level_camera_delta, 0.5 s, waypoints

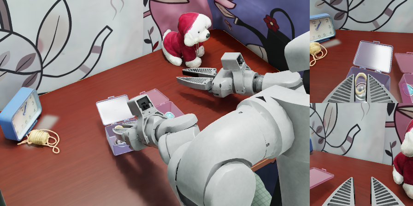R 93 950 1158, -86 25 45, 46 0 89, 34. L -94 941 913, -49 60 63, 79 0 61, 23. Base. Camera 1004, 0 68 74, 100 0 0

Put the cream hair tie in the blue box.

R500500500500500500501 L501512502497500498477 B500500500
